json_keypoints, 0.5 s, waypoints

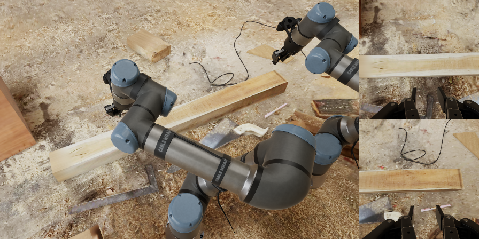R 382 -329 357, 38 0 -92, 1 -100 0, 41. L 380 370 357, 39 1 -92, 2 -100 -1, 40. Camera -339 482 1147, 58 -27 -77, -42 -91 0
{"right": {"points": [336.7, -328.9, 468.1, 382.1, -298.6, 357.1, 382.4, -359.3, 357.2]}, "left": {"points": [332.7, 368.1, 467.7, 380.3, 339.6, 357.2, 379.2, 399.6, 357.5]}}

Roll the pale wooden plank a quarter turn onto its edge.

{"right": {"points": [391.6, -244.9, 322.5, 406.5, -235.3, 203.4, 407.0, -255.3, 203.5]}, "left": {"points": [376.7, 364.5, 323.9, 392.8, 354.6, 205.0, 392.3, 374.8, 204.9]}}
